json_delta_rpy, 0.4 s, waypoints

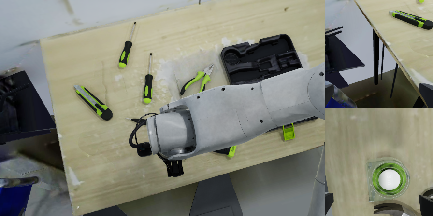R 297 -47 120, 0 0 -100, 100 -7 0, 80. L 251 397 151, 74 -33 -58, -39 -92 2, 80. Camera 162 16 962, 30 -8 -95, -25 -97 0

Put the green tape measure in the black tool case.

{"right": {"position": {"x": 18.0, "y": -5.3, "z": -87.7}, "rotation": {"roll": -0.4, "pitch": 0.1, "yaw": 4.4}}}
